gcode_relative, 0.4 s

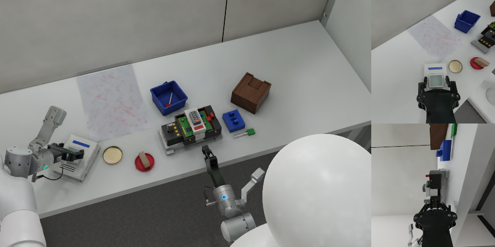R 455 14 58, 100 4 0, 0 0 -100, 11. L 563 418 85, 52 -38 -77, -59 -81 0, 63. Camera -76 235 1119, 51 -15 -84, -28 -96 0

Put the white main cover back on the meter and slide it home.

T1 G91 G1 X0.0 Y0.0 Z0.0 A0.0 B0.0 C0.0 S11.2
T2 G91 G1 X-0.4 Y-0.5 Z-9.2 A0.0 B0.0 C0.0 S64.3
